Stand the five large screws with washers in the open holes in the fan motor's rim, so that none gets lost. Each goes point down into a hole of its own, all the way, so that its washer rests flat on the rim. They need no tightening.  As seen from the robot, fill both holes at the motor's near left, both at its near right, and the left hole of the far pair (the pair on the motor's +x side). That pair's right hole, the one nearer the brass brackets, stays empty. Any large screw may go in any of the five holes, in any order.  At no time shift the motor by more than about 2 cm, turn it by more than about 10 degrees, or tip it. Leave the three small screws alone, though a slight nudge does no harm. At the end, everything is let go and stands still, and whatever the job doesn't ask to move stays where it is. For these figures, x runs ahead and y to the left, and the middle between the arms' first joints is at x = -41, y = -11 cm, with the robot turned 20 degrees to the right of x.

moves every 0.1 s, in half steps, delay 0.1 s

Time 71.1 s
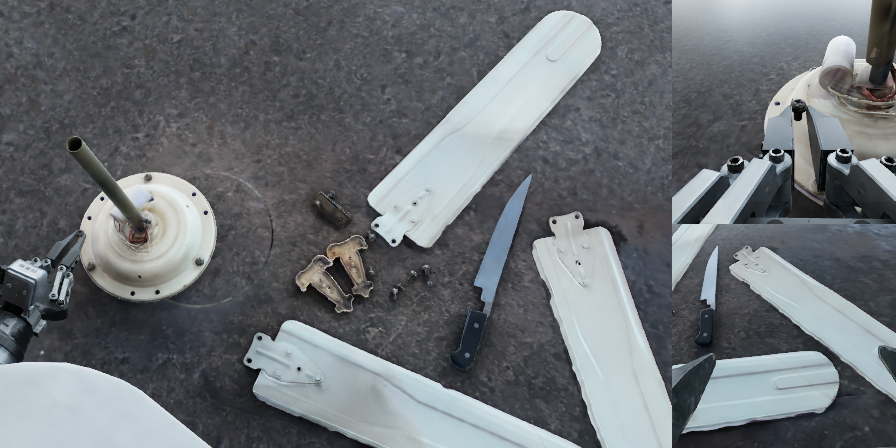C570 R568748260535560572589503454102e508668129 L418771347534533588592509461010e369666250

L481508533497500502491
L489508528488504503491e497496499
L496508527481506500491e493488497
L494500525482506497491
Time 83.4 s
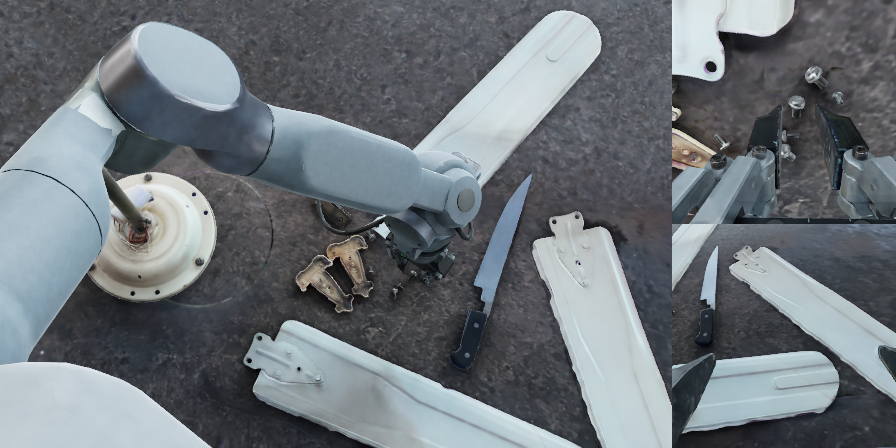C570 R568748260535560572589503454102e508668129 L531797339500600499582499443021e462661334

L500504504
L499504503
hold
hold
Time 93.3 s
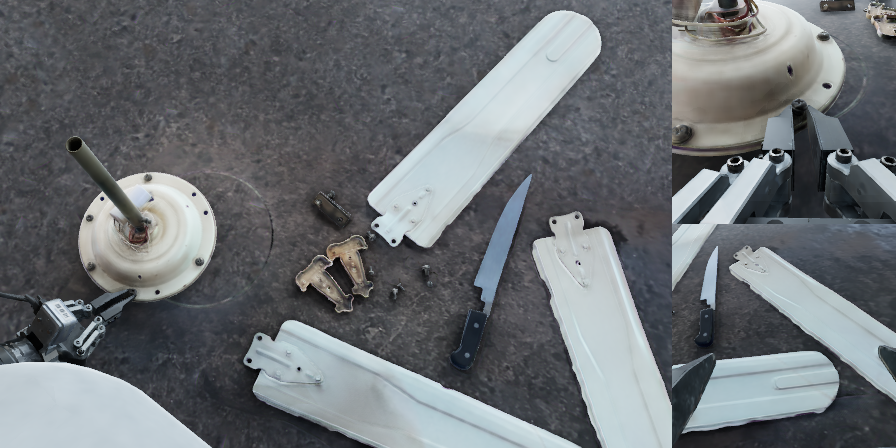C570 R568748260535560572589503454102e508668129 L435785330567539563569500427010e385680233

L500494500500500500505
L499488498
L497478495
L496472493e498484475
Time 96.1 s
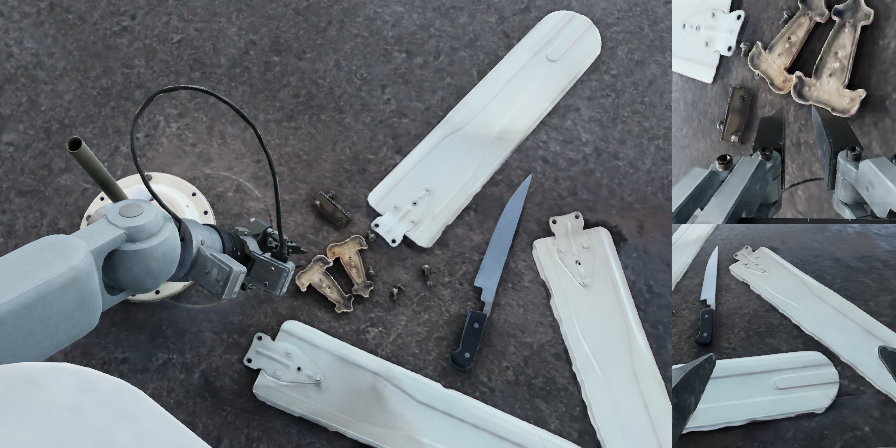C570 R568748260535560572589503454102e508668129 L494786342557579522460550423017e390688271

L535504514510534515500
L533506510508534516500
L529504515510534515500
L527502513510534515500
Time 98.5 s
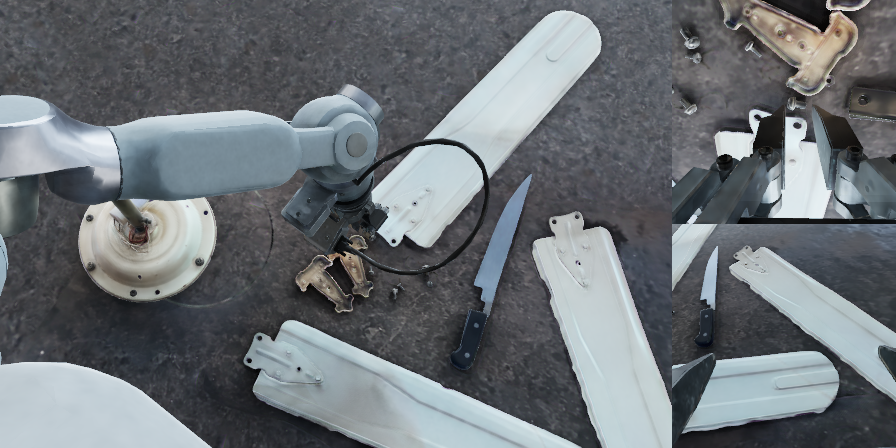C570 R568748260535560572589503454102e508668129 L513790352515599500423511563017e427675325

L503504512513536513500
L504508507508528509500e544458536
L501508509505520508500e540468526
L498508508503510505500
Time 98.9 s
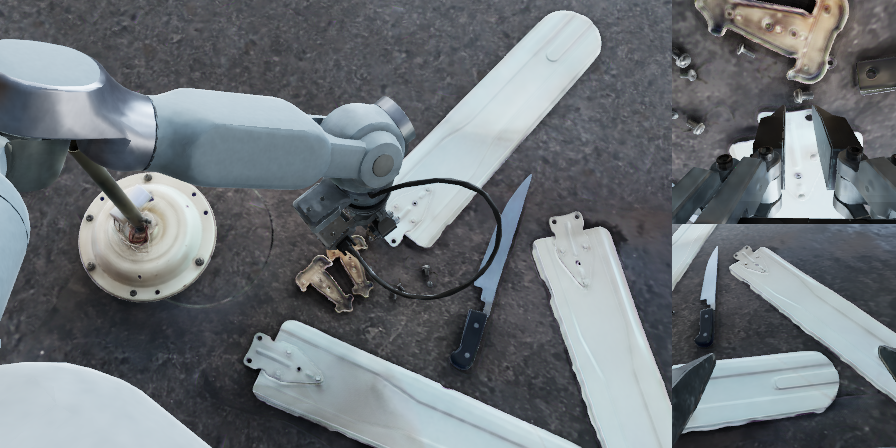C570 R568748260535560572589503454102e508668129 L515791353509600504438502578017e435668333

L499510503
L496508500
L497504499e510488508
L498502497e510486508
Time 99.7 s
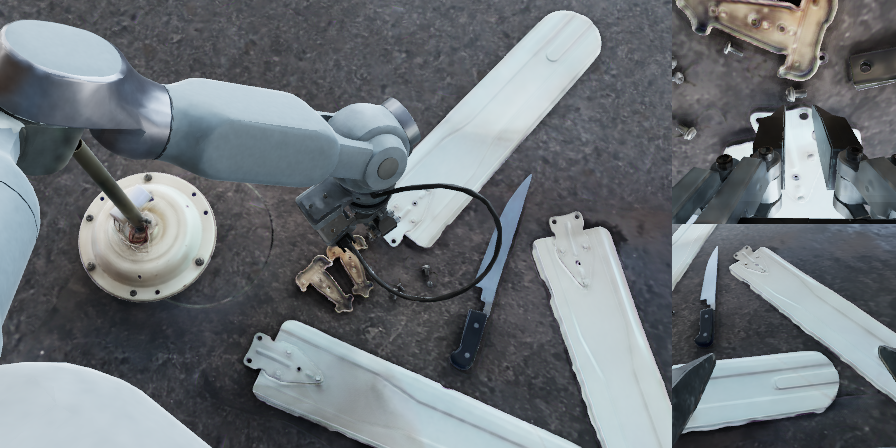C570 R568748260535560572589503454102e508668129 L515792355507600505440500580017e439664335

hold
L499508498500500500505
L501514497500500500505
L499514498e523486509
L496514500e525480513
L496510509
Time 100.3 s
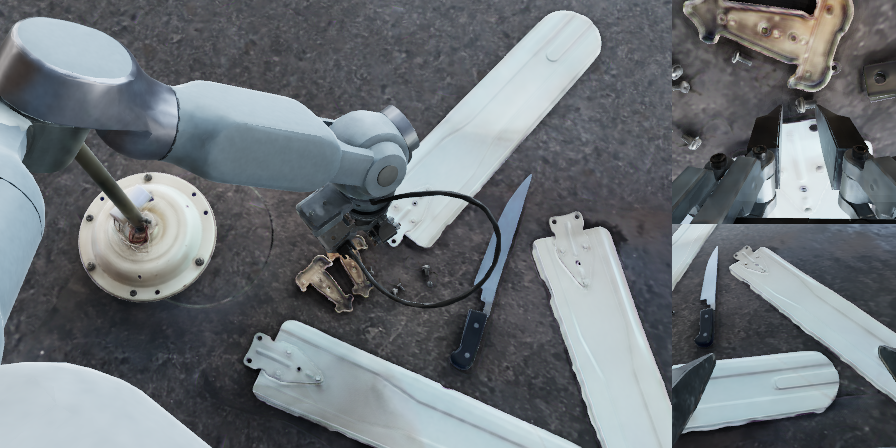C570 R568748260535560572589503454102e508668129 L515795353508600504440501580021e441664336

L498508508
L499510503
L499510503e524482508
L498510501e528478511
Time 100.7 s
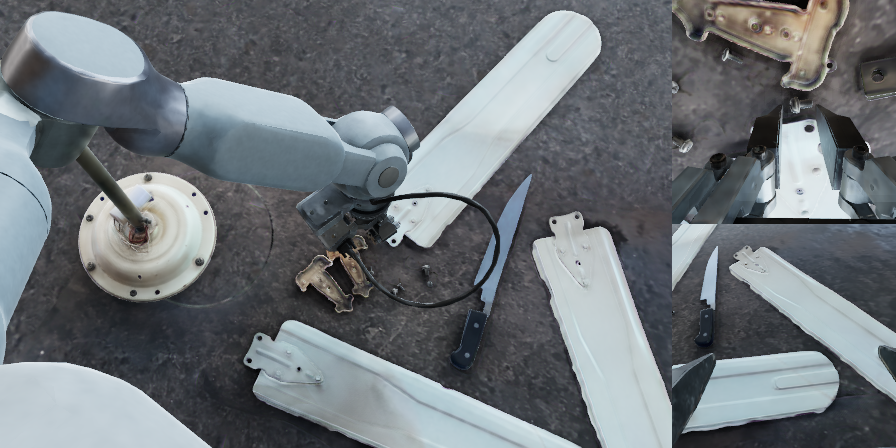C570 R568748260535560572589503454102e508668129 L515796354508600505440501580021e443662336

L497506507
L500500500
L500500500
hold
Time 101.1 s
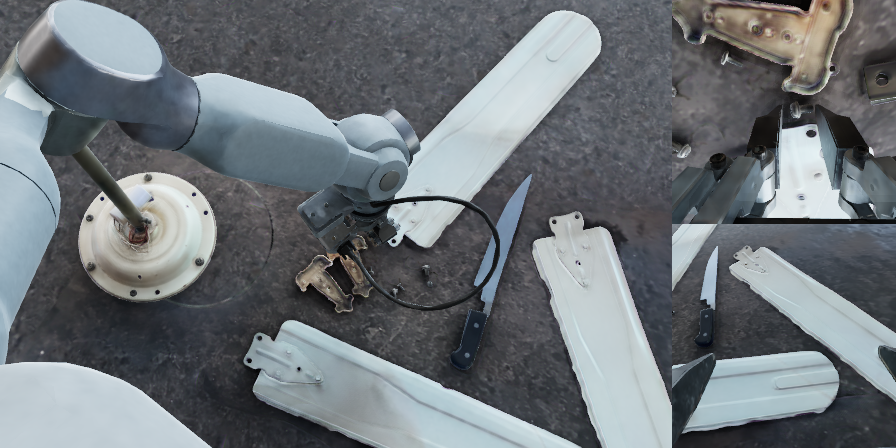C570 R568748260535560572589503454102e508668129 L515797354507600505440500580021e446660338

hold
hold
L501500502500500500479
L501500502500500500479
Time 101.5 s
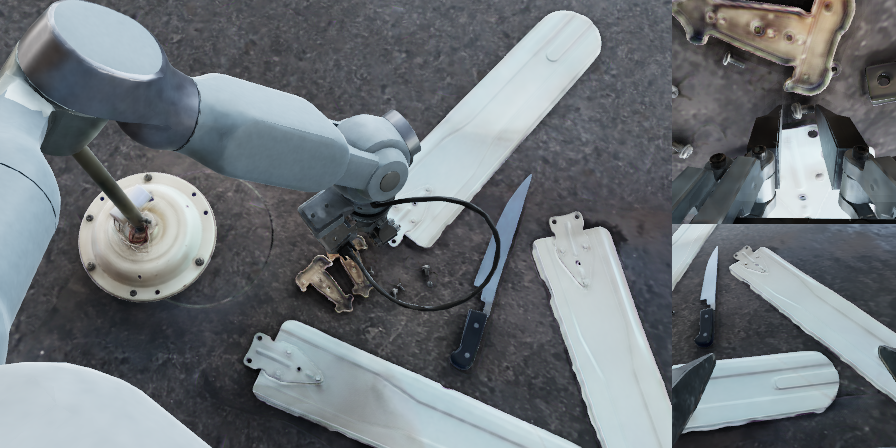C570 R568748260535560572589503454102e508668129 L515797354507600505440500580017e446660338

L501500502500500500487
L498500501500500500487e506490506
L500500500500500500487e506490506
hold
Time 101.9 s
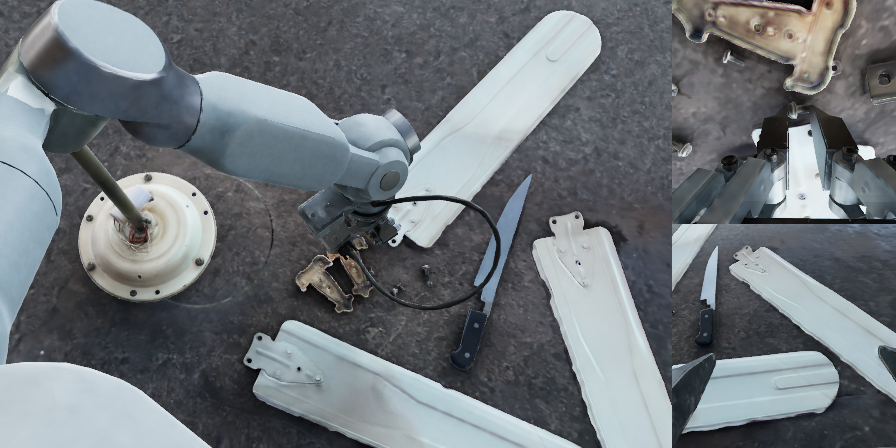C570 R568748260535560572589503454102e508668129 L516797354507600505440501580014e447659338

hold
hold
L496500505
L492498510
L490498514
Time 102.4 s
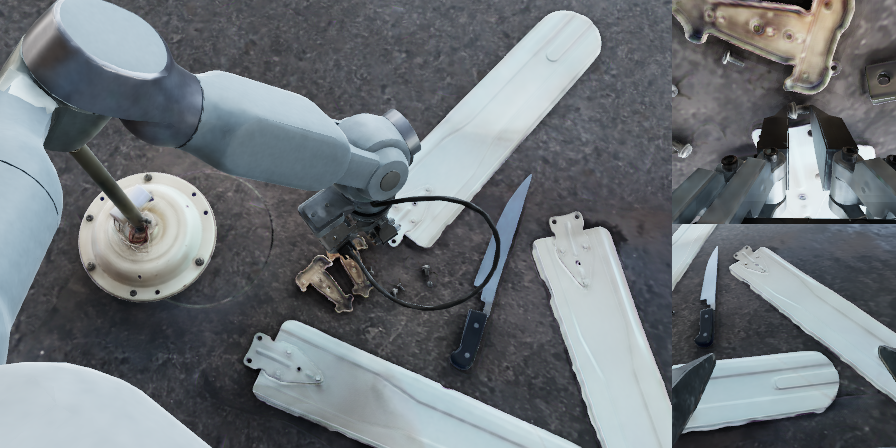C570 R568748260535560572589503454102e508668129 L516797354507600505440501580014e447659338

L491498513e509480511
L490498514e514476510
L490498518
L489500516
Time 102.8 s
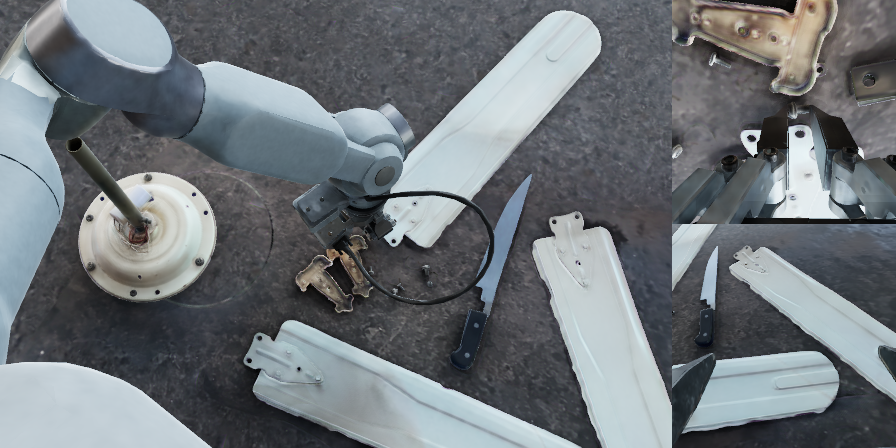C570 R568748260535560572589503454102e508668129 L514797355507600505440501580014e448656339

L491500515
L492498514
L490498518e511480507
L487500517e514478508
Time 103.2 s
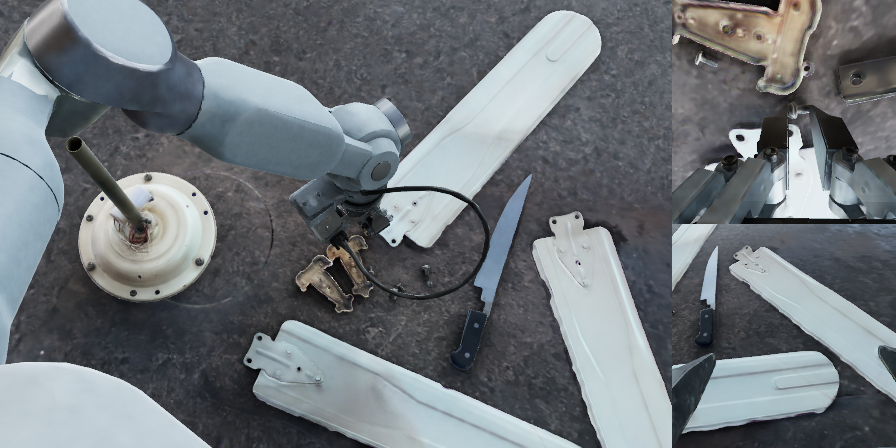C570 R568748260535560572589503454102e508668129 L513797357508600505441501580014e448656340

L487500520
L493500511
L495500508
L497500507
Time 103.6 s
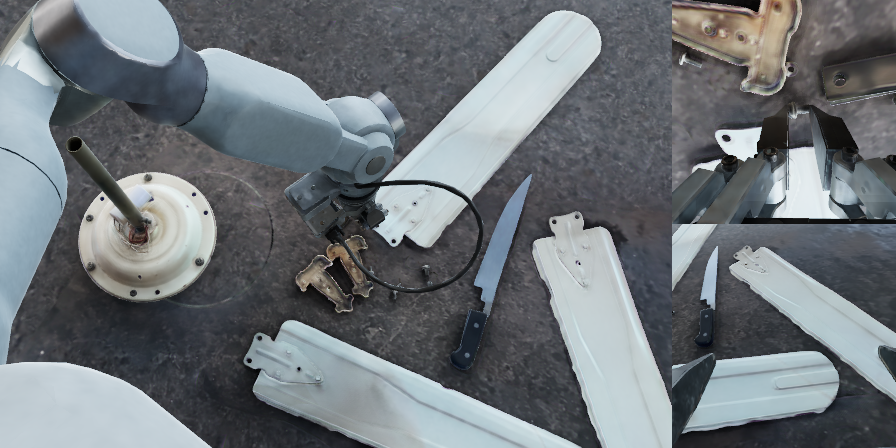C570 R568748260535560572589503454102e508668129 L512797359508600504440501580014e450653341

L497500507
L497500507
L496500505
L498500504
hold
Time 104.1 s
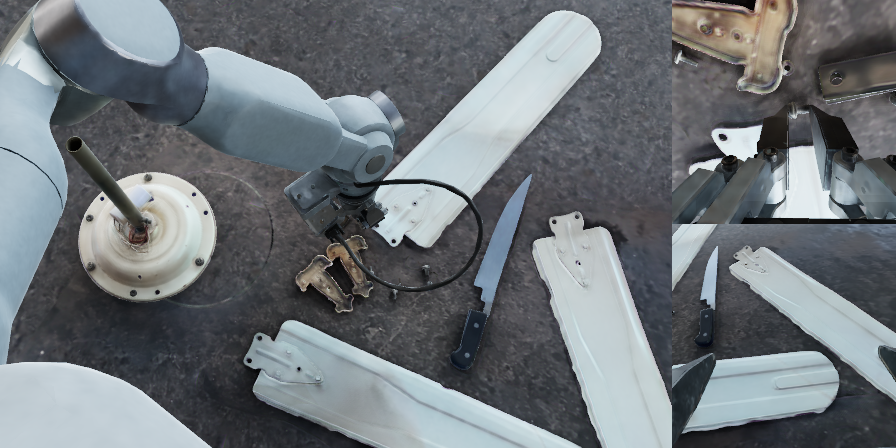C570 R568748260535560572589503454102e508668129 L511797359507600505440501580014e450653341

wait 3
L500500500500500500514
L500500500500500500509
L500494500500500500506
L501490497
L502482496e505476508
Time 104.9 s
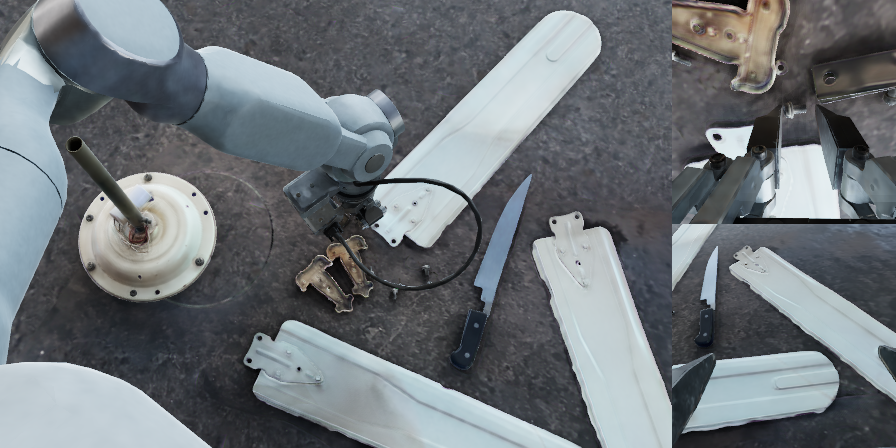C570 R568748260535560572589503454102e508668129 L511797360507600505440500580022e450653341

L504480495e507470512
L503486498502488499500
L506496494502472499500
L502500489502466499500
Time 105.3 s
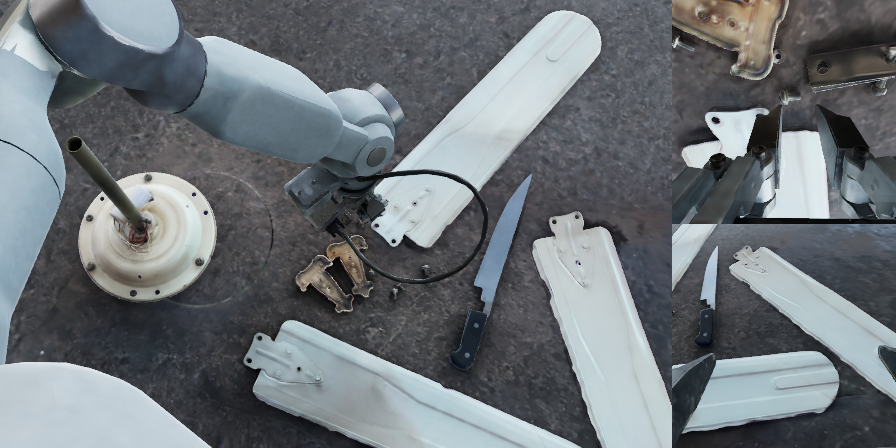C570 R568748260535560572589503454102e508668129 L511794361507600507434499575022e450649342

L502502489503466498500
L504502488502466499500
L504504488502466499500
L505502490503466498500
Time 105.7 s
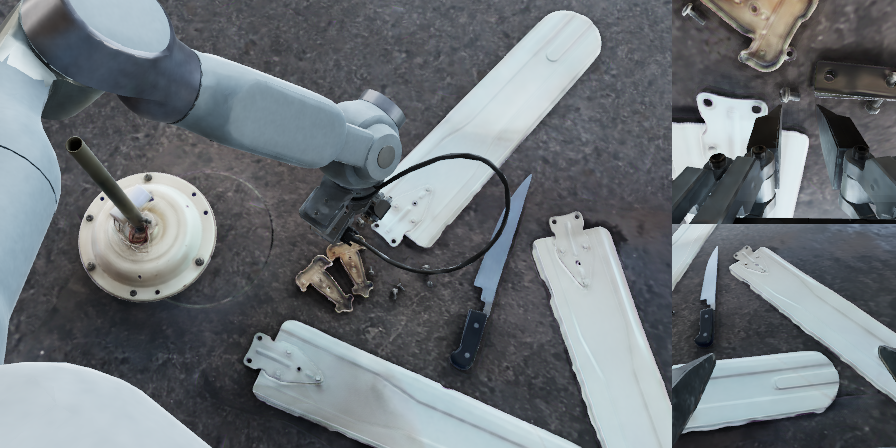C570 R568748260535560572589503454102e508668129 L511794361504599512417497556022e448652341

L504502488501466497500
L506502487501466497500
L503502493503466498500
L502502489502466499500
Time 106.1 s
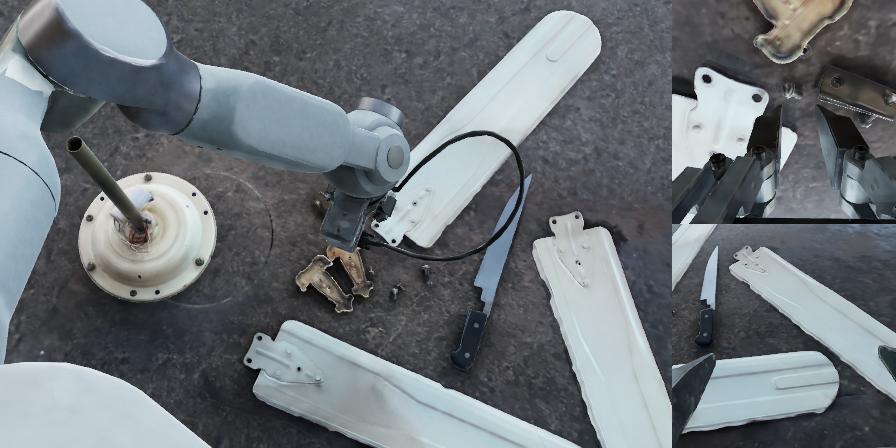C570 R568748260535560572589503454102e508668129 L511794361502599516405497532022e447655340

L506502487502466499500
L510502489503468498500
L508504490503468498500
L505504492502466499500
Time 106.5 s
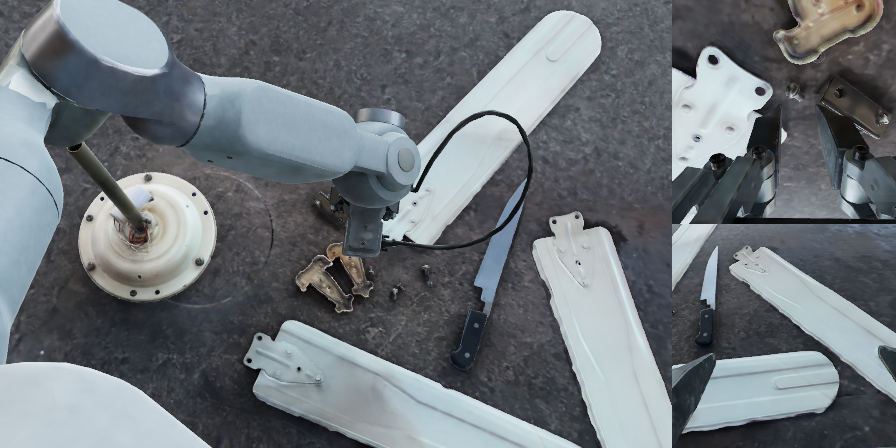C570 R568748260535560572589503454102e508668129 L511794360498598519400496507022e448658338

L505502492502466499500
L506502494503466498500
L505502492503464498500
L504504491502464499500
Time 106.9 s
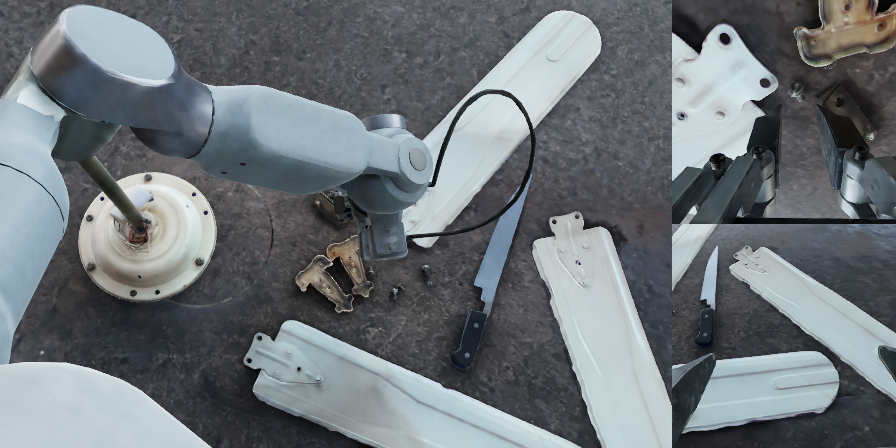C570 R568748260535560572589503454102e508668129 L512794360494598521401497484022e449661337

L505502492502466499500
L504502495504466500500
L506504494503466498500e505526482
L506504491502466499500e505528482
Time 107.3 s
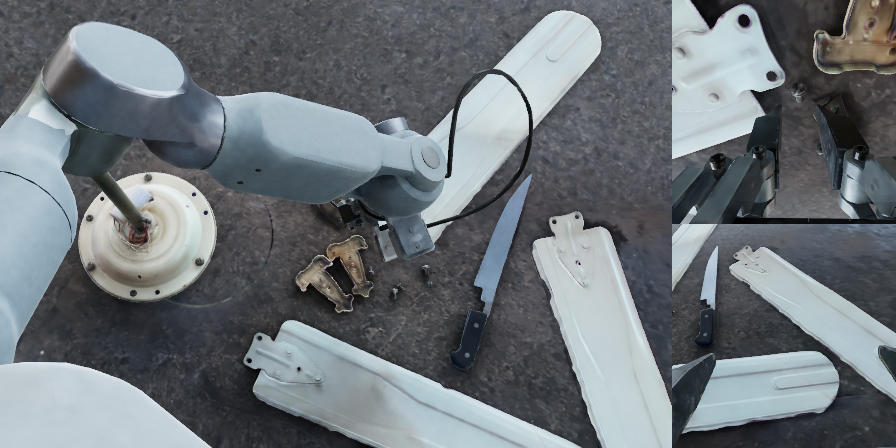C570 R568748260535560572589503454102e508668129 L512794360488597522410499456022e451664334

L503504493502464499500
L506508494502480499500
L502514496
L501514494
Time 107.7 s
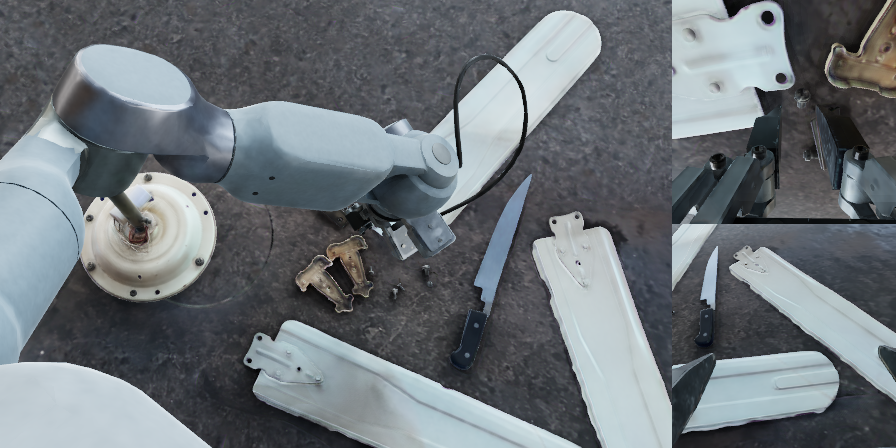C570 R568748260535560572589503454102e508668129 L512795360484597521420500441022e452668332

L502510496
L505510497
L505510497
L504508495
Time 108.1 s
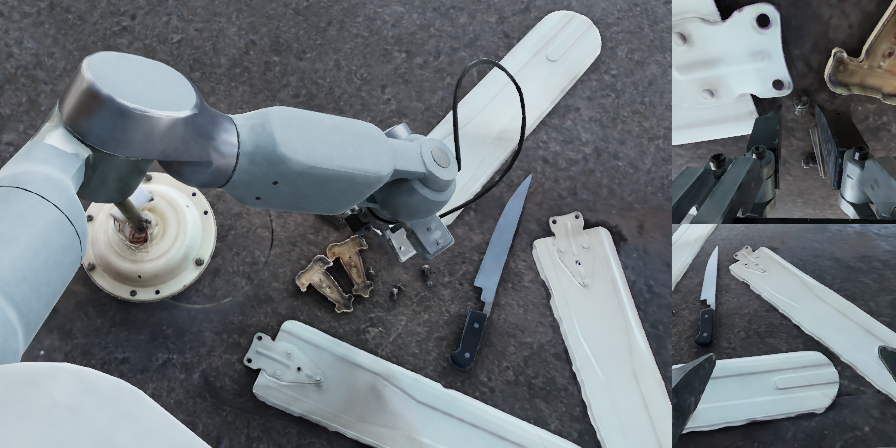C570 R568748260535560572589503454102e508668129 L512797360484596521420499440022e453669331

L504504495
L504502495e494508494
L505502497e494508494
L503502493
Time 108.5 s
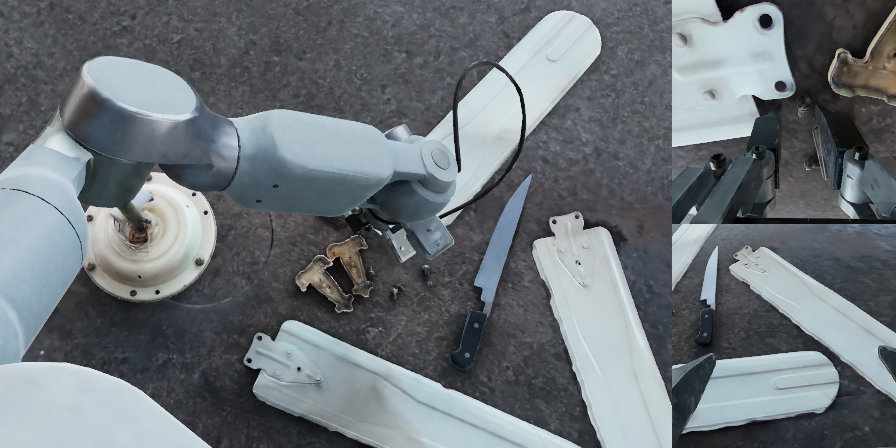C570 R568748260535560572589503454102e508668129 L512798360484596521420500441022e453670330

hold
hold
hold
L501500494
L500498493
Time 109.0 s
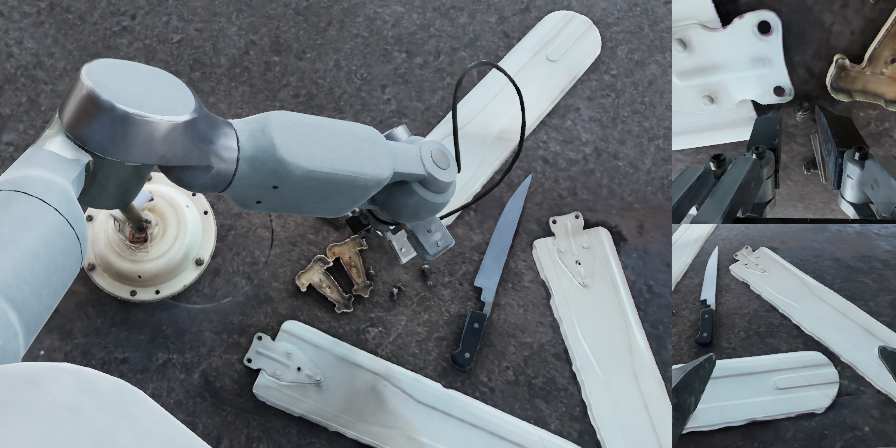C570 R568748260535560572589503454102e508668129 L512798359484597521420500440022e453671330

L501500494
hold
hold
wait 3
L498500501500500500479
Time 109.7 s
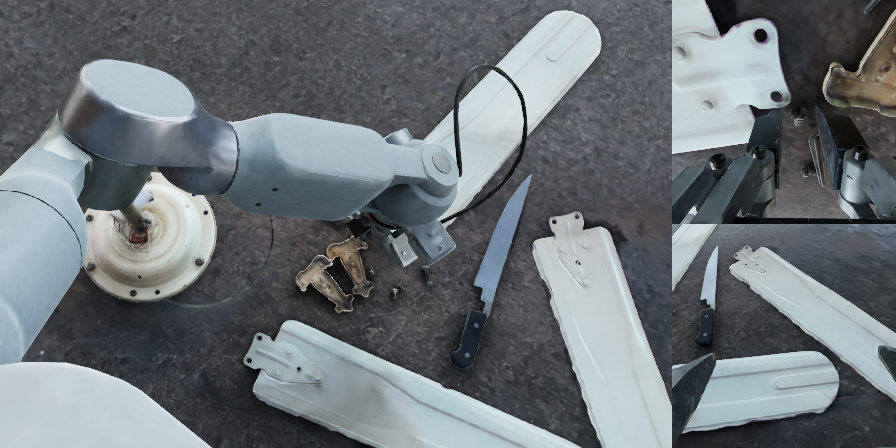C570 R568748260535560572589503454102e508668129 L513798358484597521420500441022e453671330

L498500501500500500479
L500500500500500500488
L500500500500500500492
L500500500500500500492
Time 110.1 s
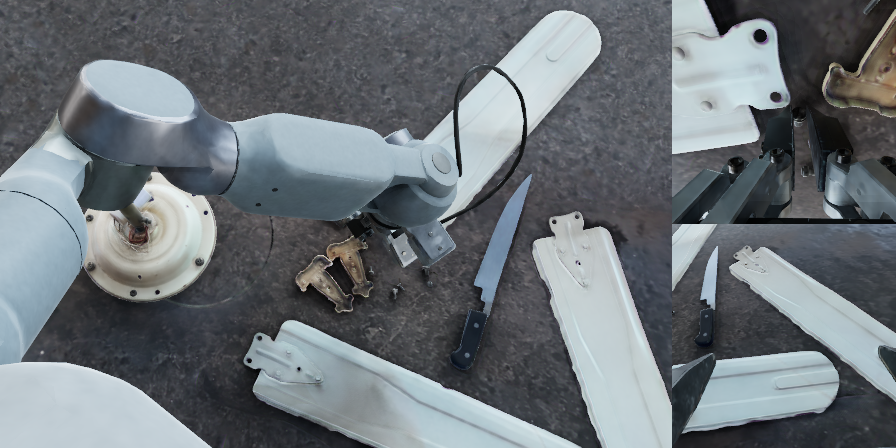C570 R568748260535560572589503454102e508668129 L513798358484597521420500441009e453671330

L500500500500500500492
L500494500
L500490500
L501482502
L505474504
L488460507498490489492
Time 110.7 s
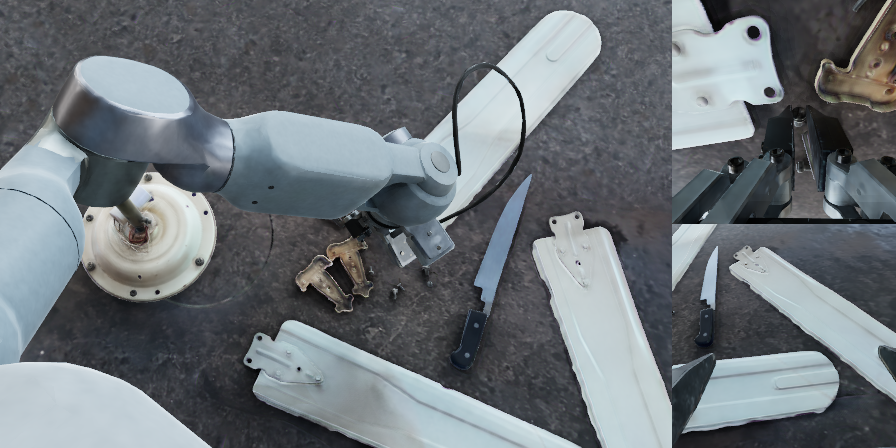C570 R568748260535560572589503454102e508668129 L512796358484597520420499440009e450670331

L470450509497480481492
L451452517497478481492
L452460507494482483492e397490499
L451462505494482483492e401492489
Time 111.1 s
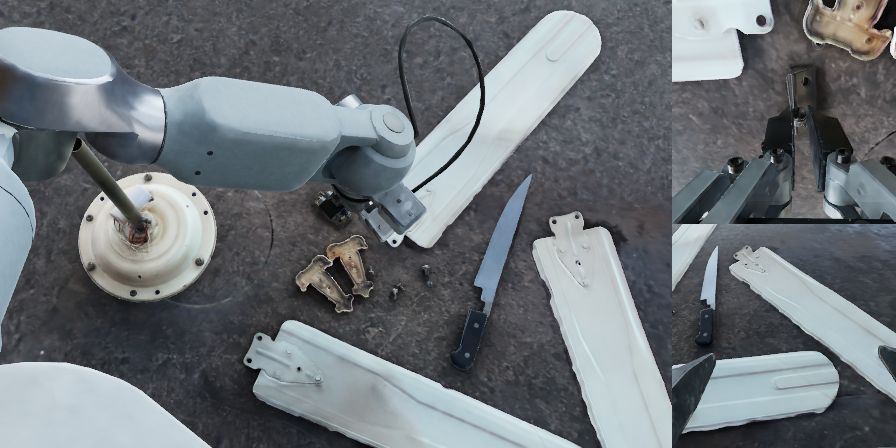C570 R568748260535560572589503454102e508668129 L504787361492598517429506430009e435665334

L469476503497488488492
L468480506498488489492
L459474507496484486492
L435470520496480486492
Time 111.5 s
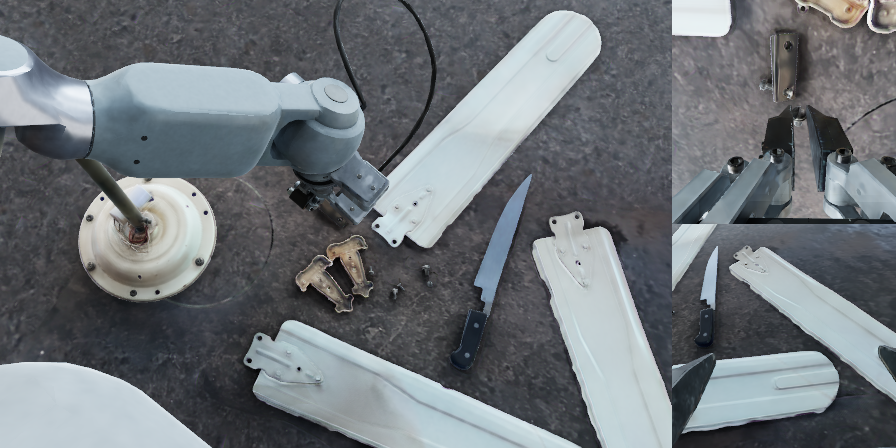C570 R568748260535560572589503454102e508668129 L496782363499599514437510423009e420663332

L461480510496488490492
L464482506495488489492
L456476509495484484492e432484475
L430474523496478486492e421476469
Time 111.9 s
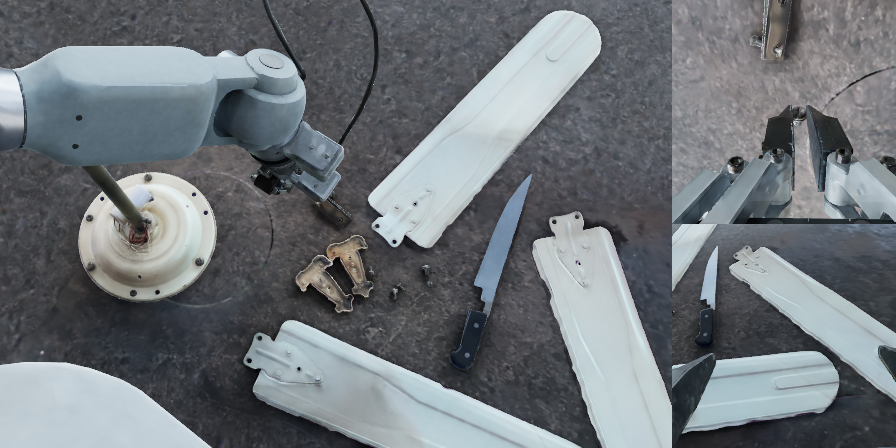C570 R568748260535560572589503454102e508668129 L486777366507599511447513416009e407659330

L463484509498486489492
L463484509498488489492
L454480506493484485492
L426478521494480487492
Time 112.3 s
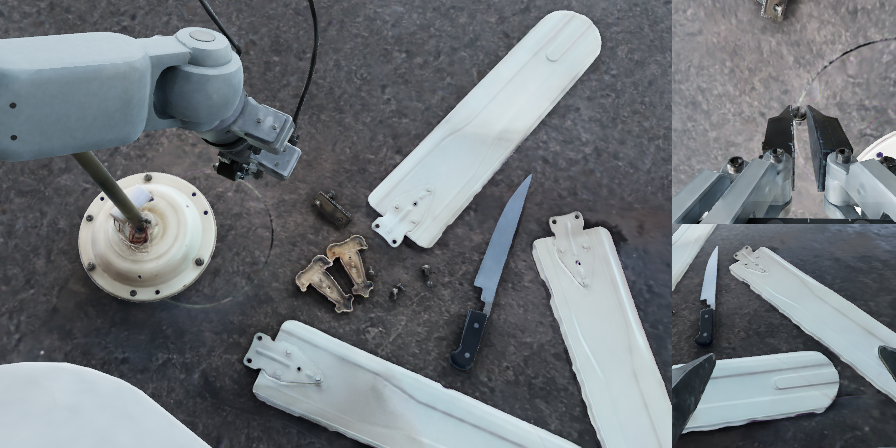C570 R568748260535560572589503454102e508668129 L476773368514599509459514410009e395655325

L458488512496488490492
L459490507496488490492
L450486508493482485492
L422484519494478487492
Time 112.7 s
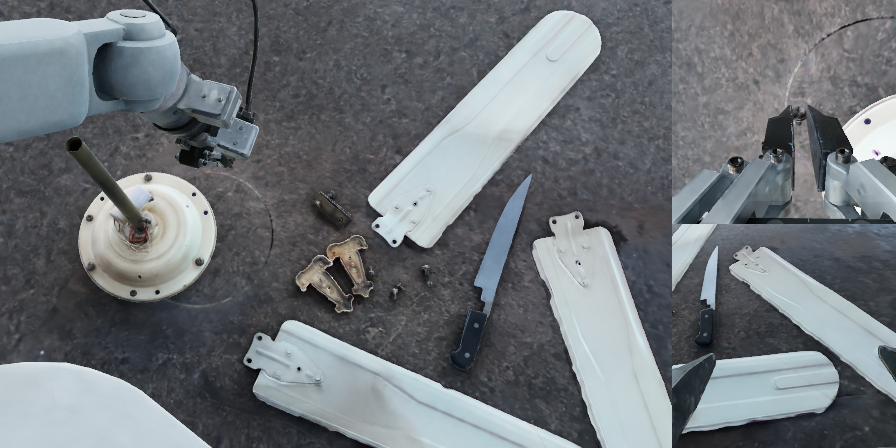C570 R568748260535560572589503454102e508668129 L466770371523597507471513405009e386648322

L452492514498488494492
L452496509497488492492
L447492505493482485492
L417494515494478490492
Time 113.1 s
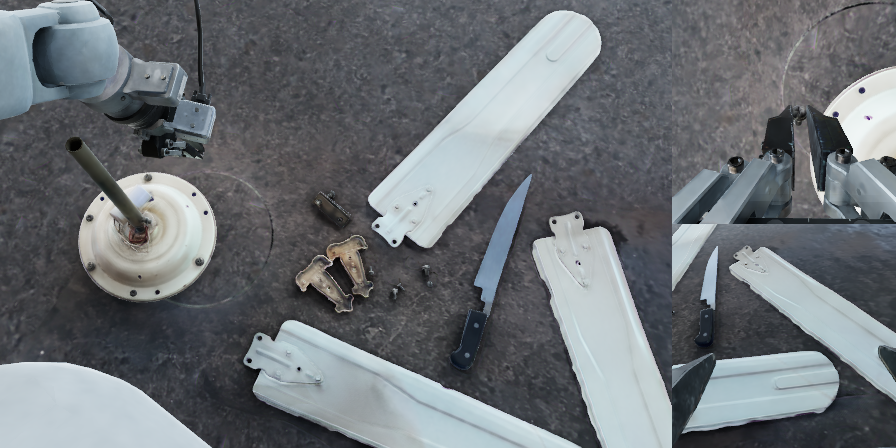C570 R568748260535560572589503454102e508668129 L456767373531595506483512402009e380641319

L421498510494478487492
L422502504492476484492
L433504502494480490492
L435510499493476488492
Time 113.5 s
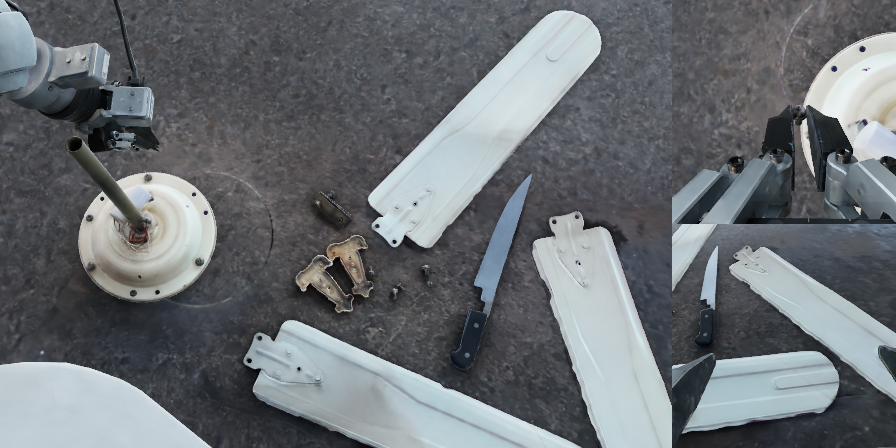C570 R568748260535560572589503454102e508668129 L441766374540591507500507400009e375634316

L440510491490470480492
L425520486492468484492
L434522485495468484492
L448526478495466484492
